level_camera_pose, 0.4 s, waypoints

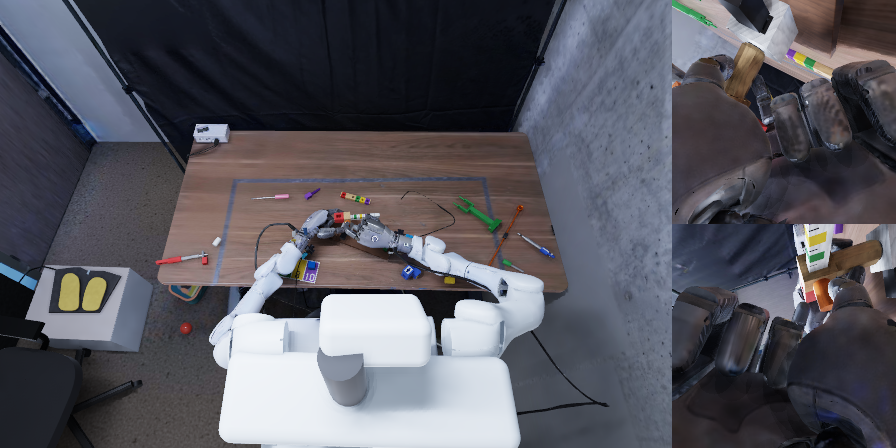R 28 1203 654, -49 42 76, 68 73 4, 28, tips -52 -146 239, -48 -181 238, -25 -147 137, -3 -149 133, 15 -155 126. L 10 1249 689, 86 50 8, -9 0 100, 19, tips -69 152 225, -70 181 226, -35 153 129, -16 156 127, 5 164 120. Camera 1321, -2 88 48, 100 2 0
R507801413451542576568573504028t500500500i500500500m500500500r500500500l500500500 L502812422586550508491500600019t500500500i500500500m500500500r500500500l500500500

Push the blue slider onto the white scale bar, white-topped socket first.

R517796404458562566571568481048t496508502i496490502 L503813422586550507491501600000
